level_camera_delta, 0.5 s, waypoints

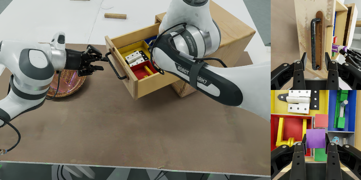R 98 535 566, -12 91 40, 86 -10 50, 33. L -134 552 518, 73 57 38, 51 -82 26, 44. Camera 862, 0 82 57, 100 0 0

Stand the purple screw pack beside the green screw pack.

R508509511502504501488 L499499503500499502501
